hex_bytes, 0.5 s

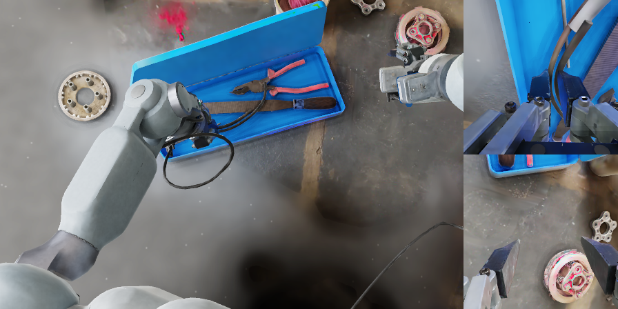R 305 1289 397, -22 91 35, -18 -39 90, 60. L -31 1398 304, 33 94 8, -25 0 97, 9. Camera 1430, 0 98 18, 100 0 0

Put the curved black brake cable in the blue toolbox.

8008008008008008006888008107E87EB7F2814CE1
